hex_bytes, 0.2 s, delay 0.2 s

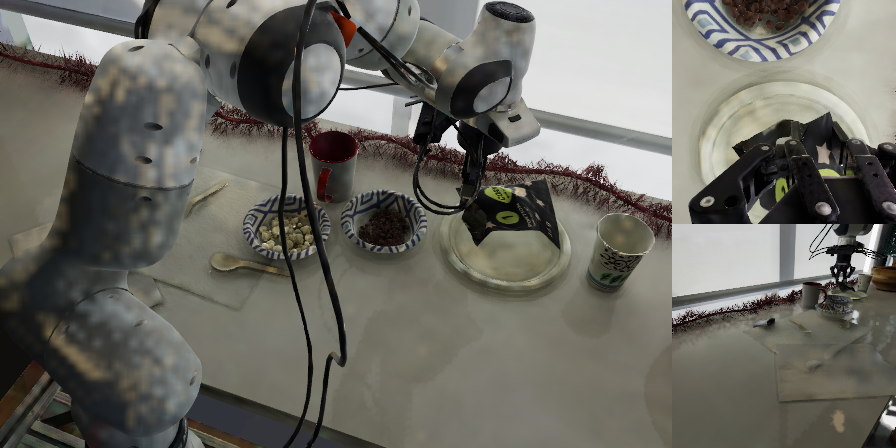R 227 827 837, -2 100 -3, 25 3 97, 29. Camera 912, 0 73 68, 100 0 0

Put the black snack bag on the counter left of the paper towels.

8347F571F800800800FEB
